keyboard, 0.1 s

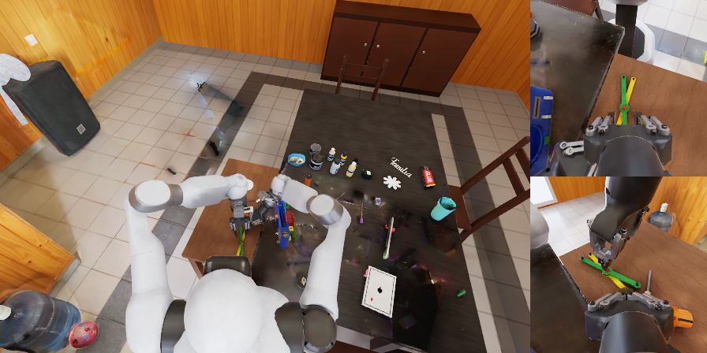R -69 1149 598, -58 71 -41, -59 -1 81, 0. L -87 1112 549, 3 96 -26, -99 0 -11, 35. Camera 1162, 2 77 63, 100 -2 0

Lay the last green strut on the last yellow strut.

L> a1 r2 w2
